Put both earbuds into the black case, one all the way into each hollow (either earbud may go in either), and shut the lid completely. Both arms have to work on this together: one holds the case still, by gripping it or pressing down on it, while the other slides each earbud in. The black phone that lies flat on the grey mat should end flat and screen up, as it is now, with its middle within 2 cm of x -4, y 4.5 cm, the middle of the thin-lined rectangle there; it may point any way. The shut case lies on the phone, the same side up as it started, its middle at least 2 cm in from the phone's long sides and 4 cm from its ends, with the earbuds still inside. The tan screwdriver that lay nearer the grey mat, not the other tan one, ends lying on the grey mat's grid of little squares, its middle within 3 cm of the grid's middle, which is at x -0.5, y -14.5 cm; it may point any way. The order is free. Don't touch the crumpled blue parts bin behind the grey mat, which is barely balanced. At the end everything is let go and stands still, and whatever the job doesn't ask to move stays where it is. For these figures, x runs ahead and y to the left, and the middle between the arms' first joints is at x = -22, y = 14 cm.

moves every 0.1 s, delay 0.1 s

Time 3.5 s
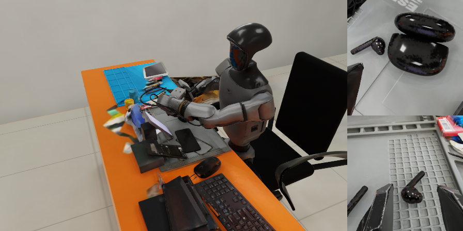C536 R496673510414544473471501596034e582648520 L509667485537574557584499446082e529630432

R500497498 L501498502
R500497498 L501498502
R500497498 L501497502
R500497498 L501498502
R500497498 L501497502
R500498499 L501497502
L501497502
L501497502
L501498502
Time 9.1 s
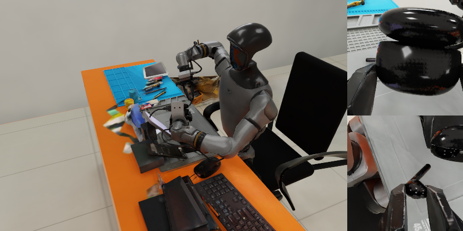C536 R519652490521578441403526500015e547614542 L510662481511519598599485492058e542648410

R495496500 L501493504
R495496500 L501493504
R495496500 L501493504
R495497500 L502493504
R495497500 L502493504
R495497500 L502493504
R495497500 L502493504
R495497500 L502493504
R496497500 L501494503
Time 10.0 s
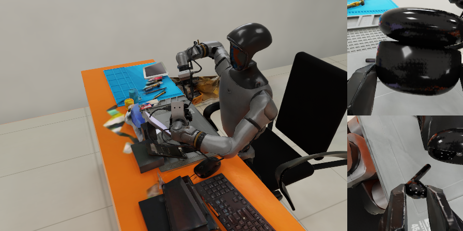C536 R518652490520578441403525500015e547614542 L510662481511518598599485491058e542648410

R496497500 L500495502
R496497500 L500497501
R496497500 L500498501
R497497500 L500498501
R497497500 L500498501
R497498500 L500498501
R497498500
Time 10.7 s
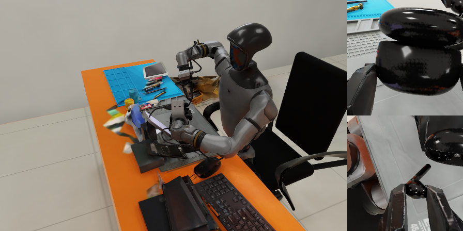C536 R518652490520578441403525500015e547614542 L510661481512517598599486491058e542648410

R497498500
R497498500
R497498500
R498498500
R498498499
hold
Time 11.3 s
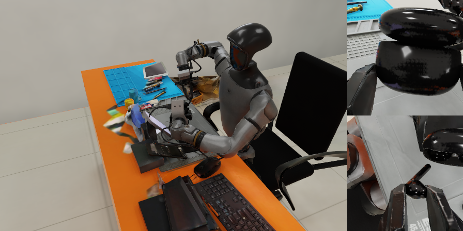C536 R518652490519578440403524501015e547614542 L510660482512517598599486490058e542647410

hold
hold
hold
R497499498 L500500500501502502490
R494498495 L500500501502504504490
R493501491 L498501500502504506490
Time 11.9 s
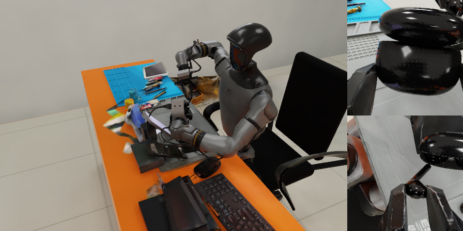C536 R517651490518578440403523500015e546613542 L510660482514516598598487488058e542647411

R494506489 L498503499501503506490
R495510488 L499503498500502504490
R495511488 L499503499
R497510489 L499503499
R498509490 L499503499
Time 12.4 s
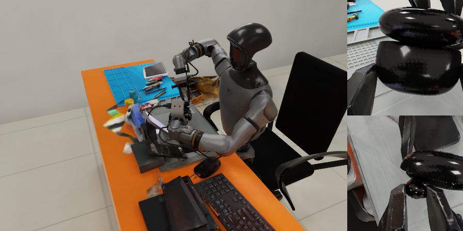C536 R514654485519578441403523501015e541610540 L510660482517514598598492484058e541648412

R499506493 L500502499
R499504495 L500502499
R499502498 L500502500
L500502500
R500500499499500500514 L500503500
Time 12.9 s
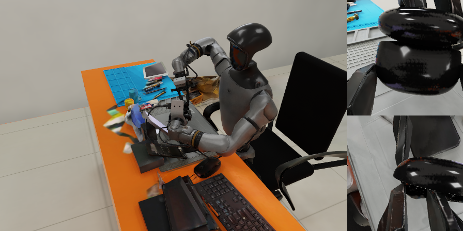C536 R513656483519578441403524501015e539608539 L510660482517514598598493484058e541648412

R500500499500500500508 L500503500
L500503500
L500503500
L500503500
L500502500
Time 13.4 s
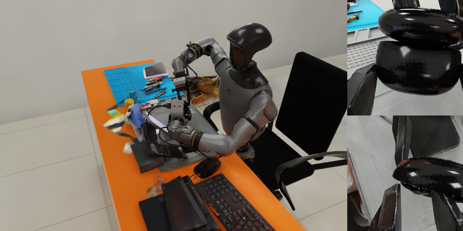C536 R513656483519578441403524501023e539608539 L510659482517514598598493484058e541648412

R500498501 L500502500
R501496502 L500502500
R502494505 L500502500
R501492508 L500502500
R501494511 L500502500
R500496512
R498502513500507504511
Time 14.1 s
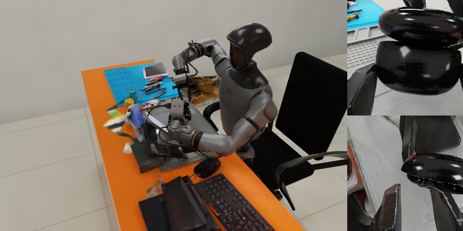C536 R514653485519577439403525501023e542611540 L510660482517515598599493484058e541648413

R496506514499516506511
R494511511498524509507
R494514508498527511500
R494516506497529512500
R495516505497530511500
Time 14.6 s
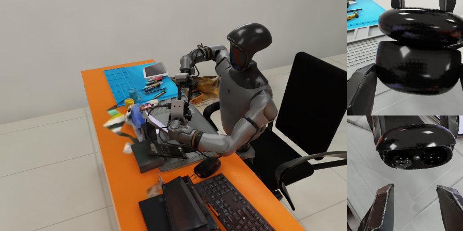C536 R511656490490574434406513530033e554619543 L510660482517515597598493484058e541648413

R496516505497529510500
R498517505497527509500
R499515504498522507500
R499512503499519507500
R499511501499516506500
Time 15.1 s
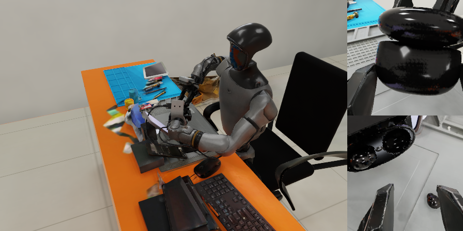C536 R508662492451566443426504567033e570629539 L510660482517515597598493484058e541648413

R499508500497516507500
R496505498495517509500
R498507500496519508500
R498509500495521509500
R500511501495522508500
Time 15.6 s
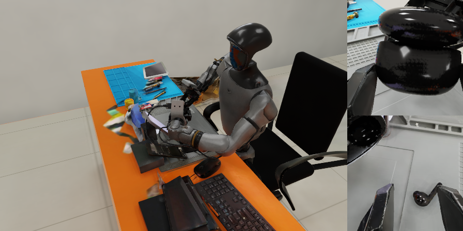C536 R506666494430558458448499585033e574623538 L510660482517515597598493484058e541648413

R500511502496522508500
R502512501497521507500
R503511500497518506500
R503509499497515505500
R503505498498510503500
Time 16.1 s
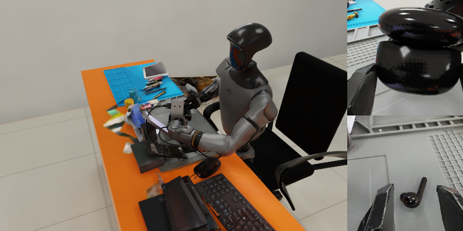C536 R504671497413546482480500598033e580635532 L510660482517515597598493484058e541648413

R503502497499506503500e501506496
R503500496e499501500
R503499496
R503497496
R503497496
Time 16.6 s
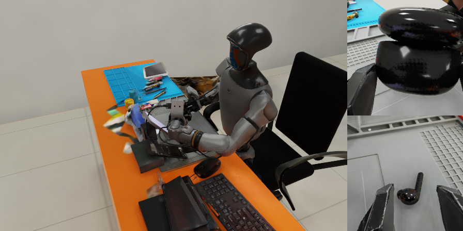C536 R504673497410543489488499599033e581639530 L510660482517515597598493484058e541648413

R503497496
R503497496
R503497496
R503497496
R503497496
R502498497
R501498498
R501498498
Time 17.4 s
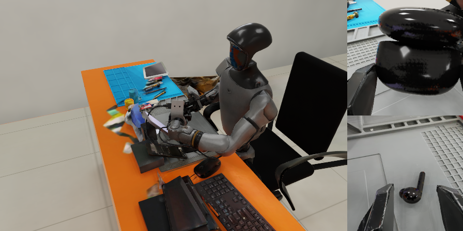C536 R504673497410543489488500599033e581638530 L510660482517515597598493484058e541648413

R501498498
R501498498
R501499498
R501499498
R501499498
R501499498
R501499499
R501499499
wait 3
R500503499
R498507498
R498511499
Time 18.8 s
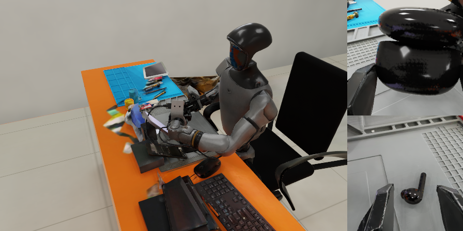C536 R504673496410542489488500599033e581638529 L510660482517515597598493484058e541648413

R498512499
R499509500
R499506499
R500503499
hold
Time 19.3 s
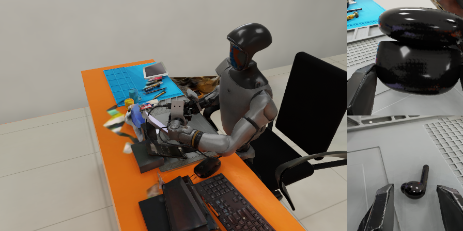C536 R503676496410543489488500599033e580641528 L510660482517515597598493484058e541648413

R500501500500500500494
R500501500500500500494
R500501500500500500488
R500501500500500500488
R500501500500500500488
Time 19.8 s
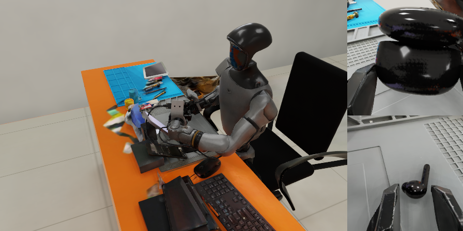C536 R504676496410543489488500599022e580641528 L510660482517515597598493484058e541648413

R500501500500500500489
R500501500500500500490
R500501500500500500494
R500501499500500499494
R500497499500500500494
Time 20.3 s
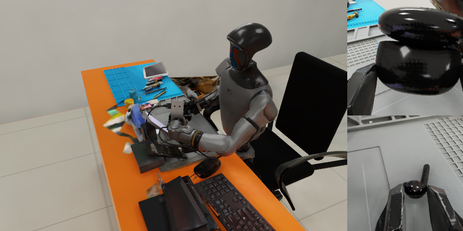C536 R503676496410542489488500599017e580640529 L510660482517515597598493484058e541648413

R500493500499500500504
R500487499499493498500
R501482499499486497500e489472523
R501481498500478495500e483460528
R500480497499475495500
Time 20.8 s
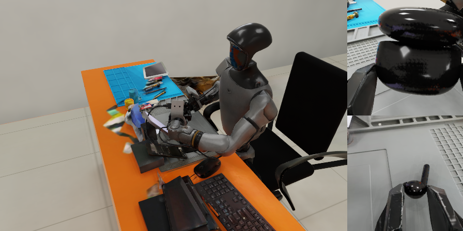C536 R504673496414546479476499597017e578634533 L510660482517515597598493484058e541648413

R498480497499474495500
R498479498499474495500
R497480499500474495500
R496480501501475496500
R496480500502475496500
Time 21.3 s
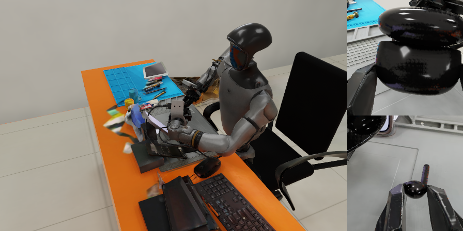C536 R507667494436556447438504578017e570616540 L510660482517515597598493484058e541648413

R496480501503475495500
R497481501505474494500
R497481502506475493500
R497480503507475492500
R496479503507475492500
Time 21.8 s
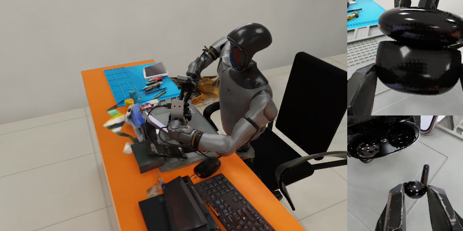C536 R509660493471565430412510546017e560607541 L510660482517515597598493484058e541648413

R496479503507476491500
R496479503507476491500
R495480503507479491500
R495481503506481492500
R493483502504485495500
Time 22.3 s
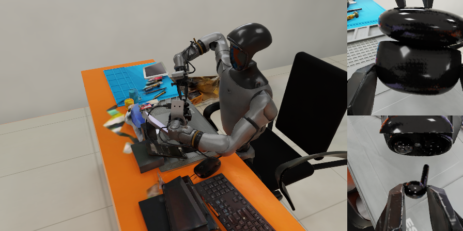C536 R511654493516575436404526506017e546603539 L510660482517515597598493484058e541648413

R493484502502487497500
R493487501501492499500
R492489500500495501500
R492491499499498503500
R492492499499500503500
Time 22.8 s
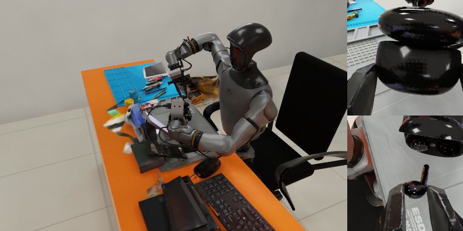C536 R511651494530576442406533494017e540603537 L510660482517515597598493484058e541648413

R492493498498501504500
R492493498498501504500
R492493498498501504500
R492494499499501503500
R492494498498501503500
R492494498498502503500
R493494498498502504500
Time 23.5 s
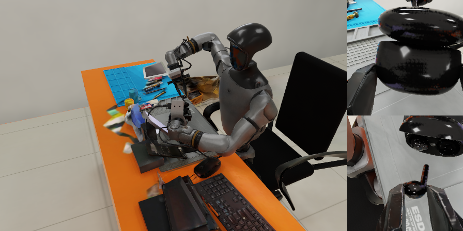C536 R511651494531576442406533493017e539603537 L510660482517515597598493484058e541648413

R493494498499501504500
R493494498499501503500
R493494499499501503500
R493493498498501503500
R493494498498501503500
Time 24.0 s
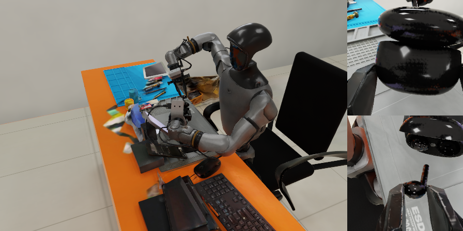C536 R511651494531576442406533493017e539603537 L510660482517515597598493484058e541648413

R492494498498501503500
R492494498499501504500
R492494499499502503500
R493494498499501503500
R493494498498501503500
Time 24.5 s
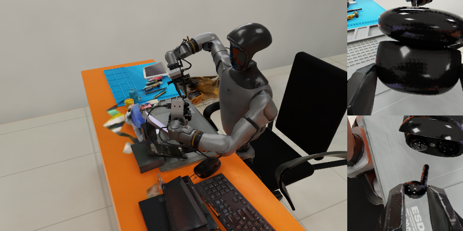C536 R511651494531576442406533493017e539603537 L510660482517515597598493484058e541648413

R493494498498501503500
R493494498498501503500
R493494499498501503500
R493494499499501503500
R493494498499501503500
R493494498499502503500
R490493496498502504500
R487492493499503505500
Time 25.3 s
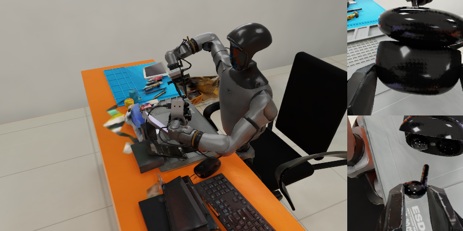C536 R511651494531576442406533493017e539603537 L510660482517515597599493484058e541648413

R483492491499503506500
R481492488499504506500
R483495487498504505500
R486498486497503504500
R489498489497502503500
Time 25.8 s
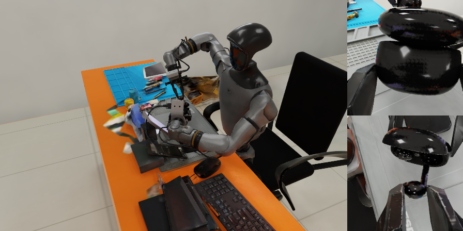C536 R508652491527578443405530495017e536602536 L510660482517515597599493484058e541648413

R491498492497502503500
R492496494497502503500
R493494496498502503500
R493493496498502502500
R494493497498502502500
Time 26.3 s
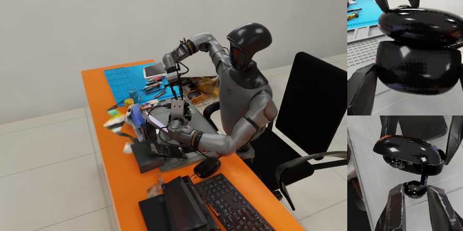C536 R507653489527578443405529496017e535602535 L510660482517515597599493484058e541648413

R493493497497502503500
R493492497497502503500
R493492496497501503500
R493493496498501503500
R493493497498501503500
R493493497498501503500
R493493497498501503500
R493493497498501503500
R493493497498501503500
R493493497498501503500
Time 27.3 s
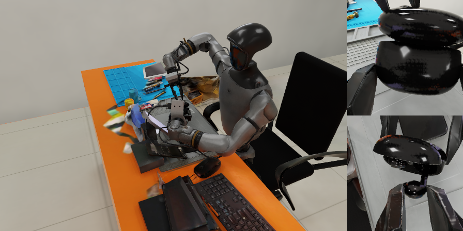C536 R507653489526578443404529496017e535602535 L510660482517515597599493484058e541648413

R494494497498502502500
R496495498
R498497499
R498498499
R499498499
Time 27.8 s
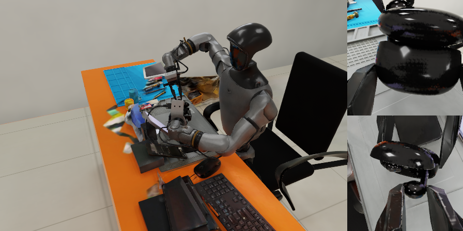C536 R506652488525577442404528497017e535602535 L510660482517515597599493484058e541648412

R499498499
R499498499
R499498499
R499498499
R499499499
hold
R500501497
R500503496
R501505493
R501508492
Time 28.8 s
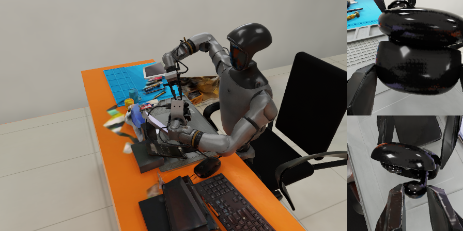C536 R506652488524577441404528497017e534602535 L509660482516515598599493485058e541648412

R500509491
R499509491
R499507494
R499505496
R500503498
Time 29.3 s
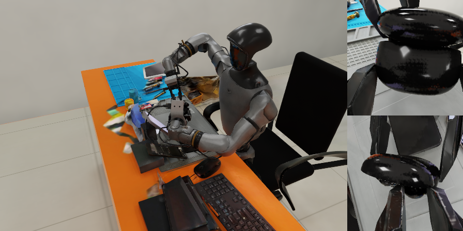C536 R505655484524577441404528497017e532602533 L509660482516515598599493485058e541648412

hold
R500501499499499500514
R500501499499499500505
hold
hold
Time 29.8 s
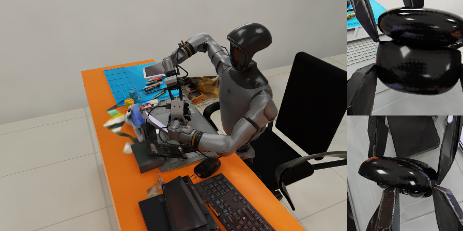C536 R505655484524577441404527496024e532602533 L510660482516515597599493485058e541648412

hold
hold
hold
R501499502
R502498504
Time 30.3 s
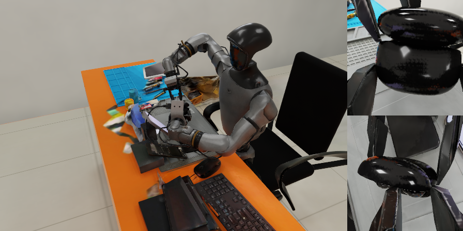C536 R505655484524577441404527496022e532602533 L510660482516515597599493484058e541648412

R502495506
R503493509
R505496506503506506494
R508500503504513511494
R511503499506516515495
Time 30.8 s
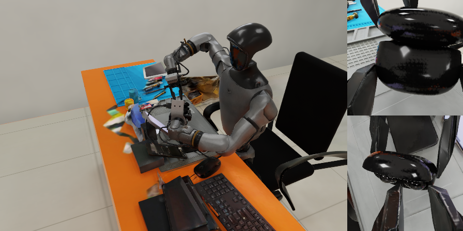C536 R506653486517578439403523502018e536603536 L510660482517515597598493484058e541648413

R513504498506517516500
R510505496505512511500
R507506495504507506500
R503506495502502502500
R502505496
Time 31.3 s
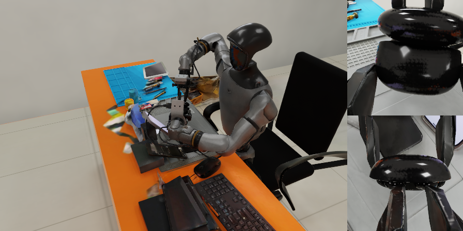C536 R509655485491582443403505522015e546604540 L510660482517515597598493484058e541648413

R502500502
R504495507
R505490513501500500494
R504489515502500500494
R503491513
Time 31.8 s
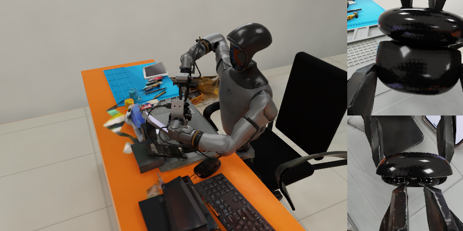C536 R510653486491581442403505523011e549604540 L510660482517515597598493484058e541648413

R502494510
R500497507
R500500504
R500501503
R500501503
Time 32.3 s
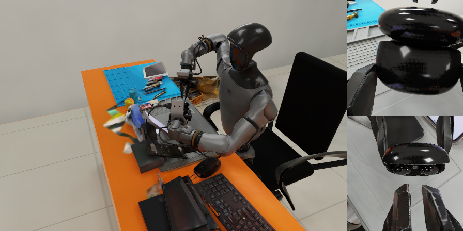C536 R511650489491582443403505522010e552605541 L510660482517515597598493484058e541648413

R500501503
R500501503
R500501503
R500501503
R499501503
R499501503
R500501502
R500501502
R500501502
R500501502
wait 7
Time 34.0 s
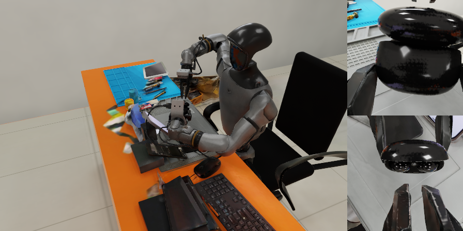C536 R511650489491582444403505523010e551605541 L510660482517515597598493484058e541648413

hold
R499496496
R498492491
R497487483
R495484478
R494492479
R494501482
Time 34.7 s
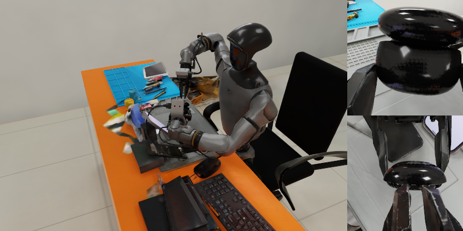C536 R509647483491583445402504522010e547604540 L510660482517515597598493484058e541648413

R498509495
R501512505
R503511511
R504511512
R504513510
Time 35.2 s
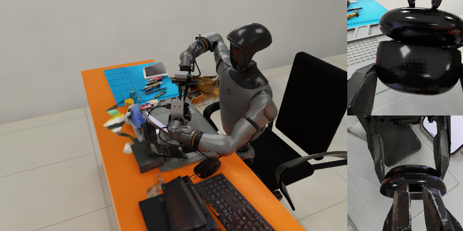C536 R509650484490582444403504524010e546604540 L510660482516515597599493485058e541648412

R503513506
R502513501
R501511498
R500507497
R500504497
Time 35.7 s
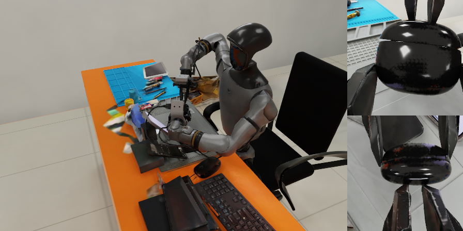C536 R510656487491583445403505524010e548604540 L509660482516515598599493485058e541648412

R500502497
R501501498
R501500499498499501500
R501499501497499502500
R501497507494500504500
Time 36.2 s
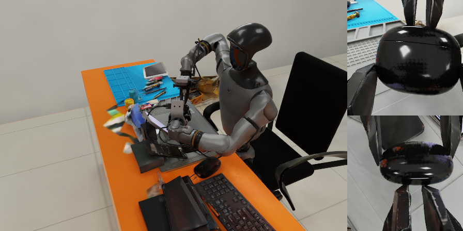C536 R510657487490582444403505524010e549604540 L509660482516515598599493485058e541648412

R502496512492500507500
R503497520491500507515 L500503494496497500490
R503497525492500507515 L500505490493495500490
R490503536494504505509 L502508481487491500490
R478509543495508503500 L503512474482488500490
